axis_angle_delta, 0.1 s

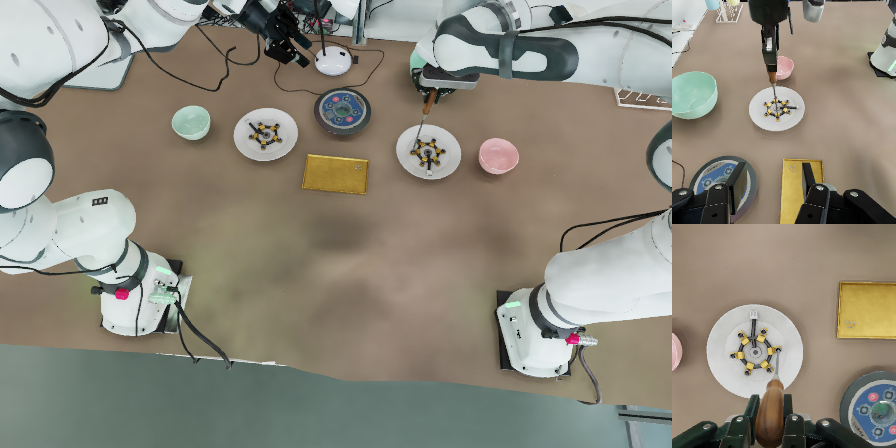R 480 -201 280, 1 1 -100, -4 100 1, 24. L 447 113 421, 2 -70 -71, -100 -2 0, 49. Camera -230 -12 1044, 40 3 -92, 9 -100 1

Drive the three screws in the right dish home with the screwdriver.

right position: 0.0 -0.1 -0.1; rotation: -0.64 -0.62 -0.45 0.4; gripper: 0.0
left position: 0.0 0.0 0.0; gripper: 4.8
